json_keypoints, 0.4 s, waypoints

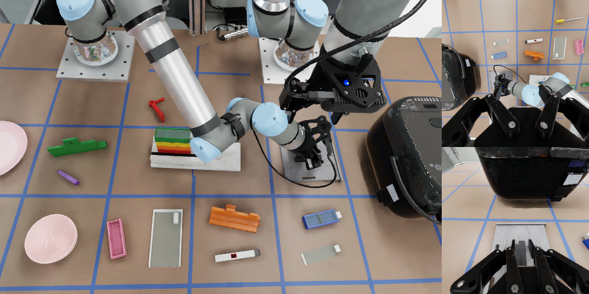R 436 387 34, -2 68 -74, 100 3 0, 34. L 517 236 358, 7 1 -100, -2 -100 -1, 87. Camera 826 17 823, -47 7 -88, 2 100 7
{"right": {"points": [437.9, 306.4, 122.2, 408.8, 386.8, 33.8, 462.7, 388.2, 33.7]}, "left": {"points": [508.4, 235.3, 477.5, 515.5, 182.7, 357.4, 517.9, 289.5, 358.3]}}

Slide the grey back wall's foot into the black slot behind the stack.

{"right": {"points": [437.1, 308.1, 118.0, 425.0, 388.6, 29.3, 445.4, 389.1, 29.3]}}
